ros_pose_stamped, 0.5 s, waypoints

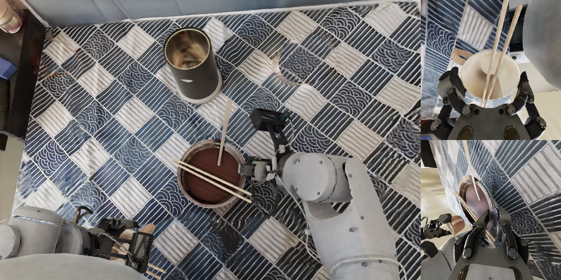R 322 -163 74, 24 62 -75, 9 -78 -62, 9. L 134 83 85, -5 -27 -96, -99 14 1, 116. Camera 146 -206 867, 29 14 -95, 4 -99 -14
right_pose: {position: {x: 0.3215, y: -0.1629, z: 0.0739}, orientation: {x: -0.935, y: -0.005, z: -0.128, w: 0.331}}
right_gripper: {position: 0.0089}
left_pose: {position: {x: 0.1343, y: 0.0827, z: 0.0850}, orientation: {x: 0.651, y: -0.747, z: 0.087, w: 0.107}}
left_gripper: {position: 0.1164}

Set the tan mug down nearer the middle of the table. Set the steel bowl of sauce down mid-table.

right_pose: {position: {x: 0.3553, y: -0.0366, z: 0.0710}, orientation: {x: -0.928, y: -0.093, z: -0.099, w: 0.347}}
right_gripper: {position: 0.0000}
left_pose: {position: {x: 0.1739, y: 0.0129, z: 0.0785}, orientation: {x: 0.493, y: -0.859, z: 0.067, w: 0.120}}
left_gripper: {position: 0.0846}
